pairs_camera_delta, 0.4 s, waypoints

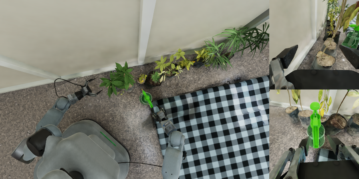R 145 132 1196, -41 -61 68, 85 -53 3, 49. L -267 -43 1205, 82 -51 27, 54 84 -8, 101. Camera 1441, -1 -9 -100

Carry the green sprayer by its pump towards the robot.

R: position x=-5 y=+1 z=+1 rotation rx=+0.3 ry=-0.8 rz=+0.2 grip=+1
